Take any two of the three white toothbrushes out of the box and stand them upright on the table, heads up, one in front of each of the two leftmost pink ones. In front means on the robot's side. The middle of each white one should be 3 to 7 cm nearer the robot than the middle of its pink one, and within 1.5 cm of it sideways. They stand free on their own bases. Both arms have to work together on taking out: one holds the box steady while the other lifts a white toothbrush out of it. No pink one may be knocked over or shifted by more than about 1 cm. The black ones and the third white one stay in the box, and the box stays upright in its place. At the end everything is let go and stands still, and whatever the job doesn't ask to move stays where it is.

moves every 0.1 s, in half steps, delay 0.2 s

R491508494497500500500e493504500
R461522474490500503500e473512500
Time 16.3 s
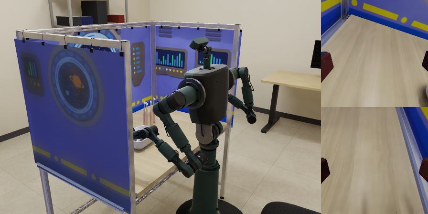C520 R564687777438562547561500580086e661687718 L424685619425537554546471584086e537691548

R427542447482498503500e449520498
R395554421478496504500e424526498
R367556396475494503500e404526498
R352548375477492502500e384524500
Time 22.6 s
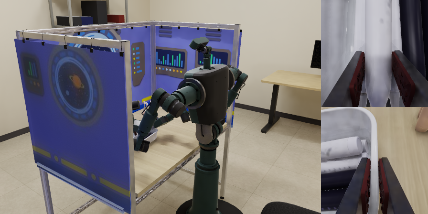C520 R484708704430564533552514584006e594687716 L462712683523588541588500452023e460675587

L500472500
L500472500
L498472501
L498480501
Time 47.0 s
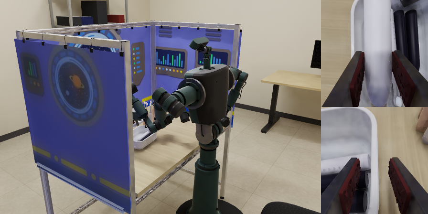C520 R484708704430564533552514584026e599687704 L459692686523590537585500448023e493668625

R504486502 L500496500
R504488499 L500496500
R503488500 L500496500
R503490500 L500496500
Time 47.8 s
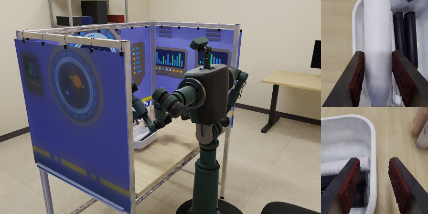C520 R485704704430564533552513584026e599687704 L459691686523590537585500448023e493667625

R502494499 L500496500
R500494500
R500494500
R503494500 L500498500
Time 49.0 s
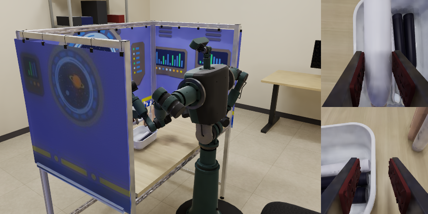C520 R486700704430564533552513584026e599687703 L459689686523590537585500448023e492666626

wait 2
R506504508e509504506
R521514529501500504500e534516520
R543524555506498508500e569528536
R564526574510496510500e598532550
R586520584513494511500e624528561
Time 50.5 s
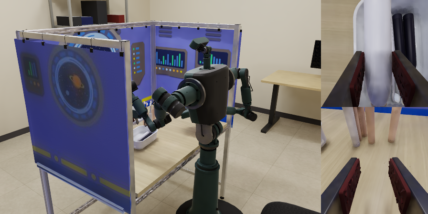C520 R528693734413540528531501595026e657687731 L459689686523590537585500448023e492666626

hold
hold
hold
hold
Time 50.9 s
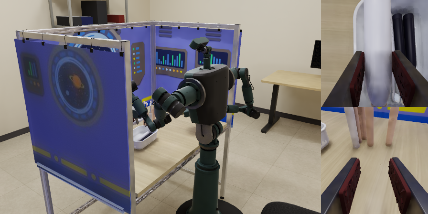C520 R530692734412539528530499595026e661685734 L459689686523590537585500448023e492667626

L497502502501502502490e497500500
L486502508504506509490e494504495
L473502514507510520490e490508490
L463504520508516529490e487512485
L454504526512524536490e483516480
L451500531515528544490e480520475
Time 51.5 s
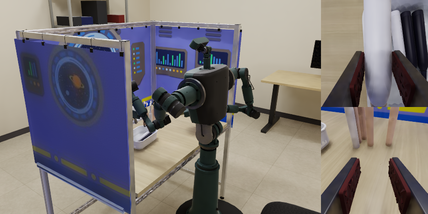C520 R530692734412539528530499595026e661685734 L454689689514590540580514441023e490668624

L451498538514534549490e479522471
L453496541511540556490e475522469
L461492546512544561490e474522464
L474490549509550563490e474524462
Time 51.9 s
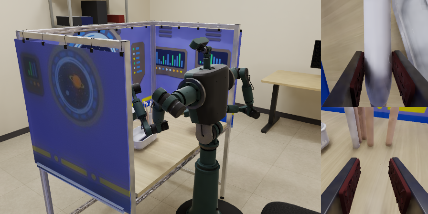C520 R530692734412539528530499595026e661685734 L443688698492587549550547427023e486672618

L488488551508554566490e473522460
L505488554507558567490e475522456
L525492554505560568490e477520455
L544496550506560565490e479520454
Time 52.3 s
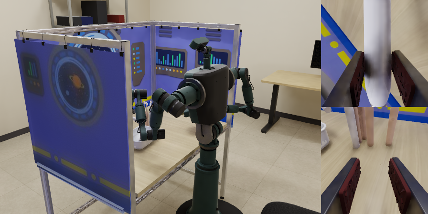C520 R530692734412539528530499595026e661685734 L441685709474573563487562423023e480677609

L562502544504560564490e481518454
L577508538505560561490e483516456
L588514530504558556490e484514457
L594518520505554551490e486512461
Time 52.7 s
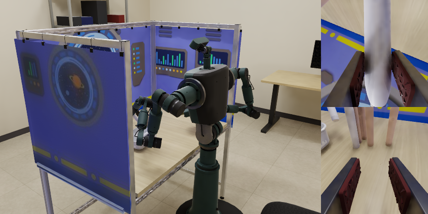C520 R530692734412539528530499595026e661685734 L454685720476557579428543446023e476681600

L595520512505550544490e488510464
L594520503506544538490e491508467
L584520496508538531490e493508470
L570518494505530524490e495506476
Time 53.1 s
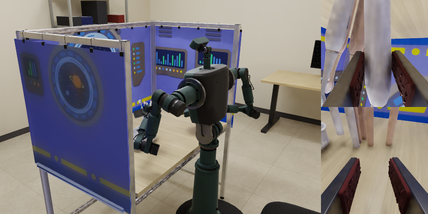C520 R530692734412539528530499595026e661685734 L474688723490546588403514481023e473683592

L550514493503520518490e495502486
L529508496503512510490e497502490
L510504497e499500496
hold
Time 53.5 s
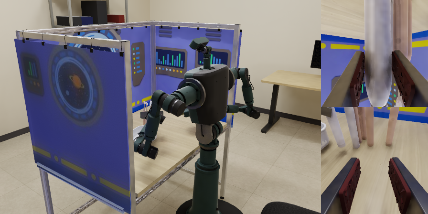C520 R530692734412539528530499595026e661685734 L486691722499543590400501498023e472684588

hold
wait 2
L501506509
L503512520
L503512520
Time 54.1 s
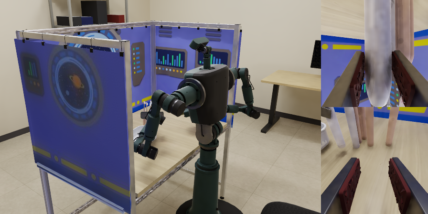C520 R530692734412539528530499595026e661685734 L486692722499542591400500499023e473684588

L502514513e529512509
L502518506e530514503
L501512502
L501508502
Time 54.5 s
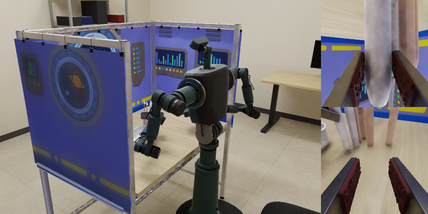C520 R530692734412539528530499595026e661685734 L487695725499542591400500499023e476685590

L500508500
L500508500
L500506500
L500504500499500498516
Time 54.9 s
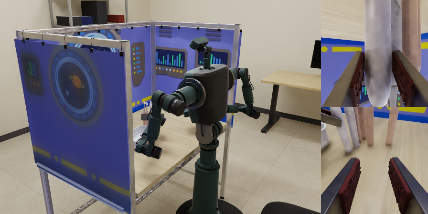C520 R530692734412539528530499595026e661685734 L487697726499542591400500499023e477686590

L500500500499500498516
L500500500500500500510
hold
hold
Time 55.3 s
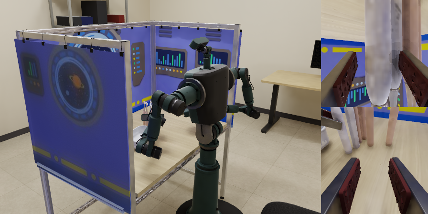C520 R530692734412539528530499595026e661685734 L487697726500543590400501499038e477686589

hold
L500490493
L500482483
L500480480
L501482482
L500482483
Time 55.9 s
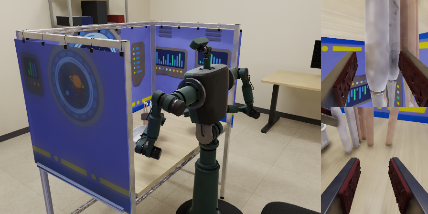C520 R530692734412539528530499595026e661685734 L487694723499542591400501499038e476686588

L499482481
L500490490
Le508504501
Le510504500
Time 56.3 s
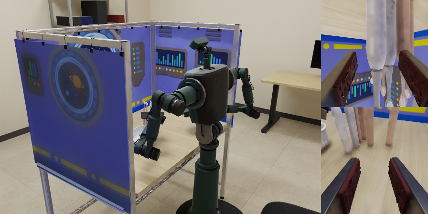C520 R530692734412539528530499595026e661685734 L487690720499542591400501499038e475686586

hold
hold
hold
L500492490e502502496
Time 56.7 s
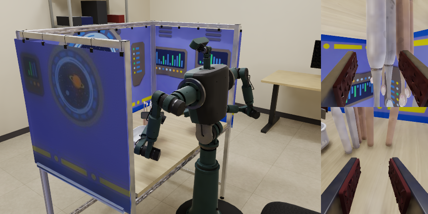C520 R530692734412539528530499595026e661685734 L487691720499543591400501499038e476687585

L501474467498496501500e507508482
L499454441501492502500e514514472
L493448426501490502500e517518463
L490456428499488498500e518514467
L492472451499492498500e512510479
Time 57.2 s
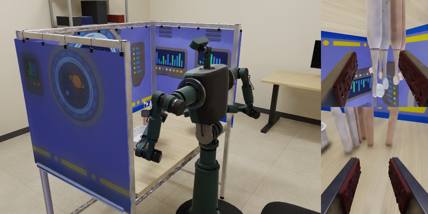C520 R530692734412539528530499595026e661685734 L486682709494542590400500494038e478689582

L496492481e506504491
L499500496
hold
hold
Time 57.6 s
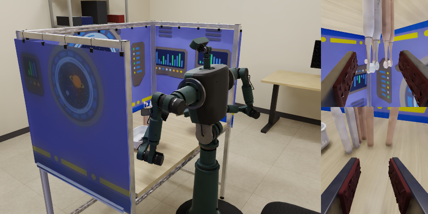C520 R530692734412539528530499595026e661685734 L485678702492542590400501491038e480690578

hold
hold
hold
hold
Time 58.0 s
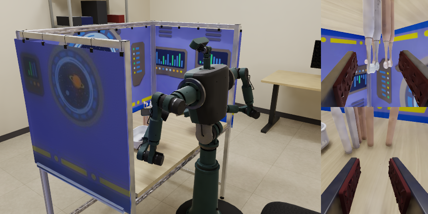C520 R530692734412539528530499595026e661685734 L485678702492542590400501491038e480690578

hold
hold
hold
hold
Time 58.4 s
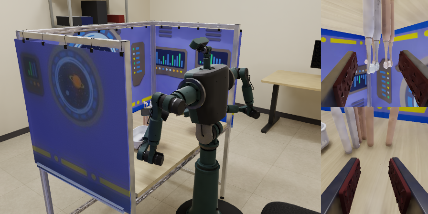C520 R530692734412539528530499595026e661685734 L485678702492542590400501491038e480690578

hold
hold
hold
